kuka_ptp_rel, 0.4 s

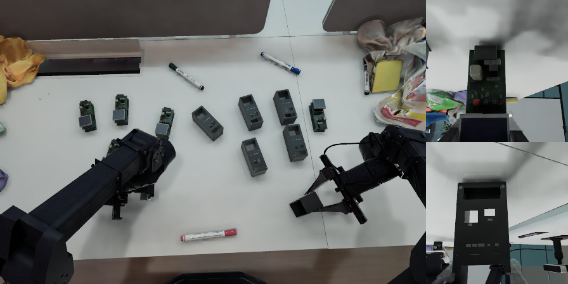R joints -12 113 78 -86 -38 43, 271 -255 78, -28 69 -67, -93 -37 0, 39. L joints -28 119 89 -87 -43 48, 321 266 78, 0 75 -66, -100 -3 -3, 34. Camera 158 -3 756, 38 -2 -93, -3 -100 1

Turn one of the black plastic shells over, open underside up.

R: PTP_REL {A1 -0.20, A2 0.13, A3 -0.83, A4 1.00, A5 -0.15, A6 -0.20}
R: GRIP(63.4)
L: PTP_REL {A1 -0.08, A2 -0.06, A3 -0.98, A4 1.37, A5 -0.02, A6 0.35}
L: GRIP(58.0)
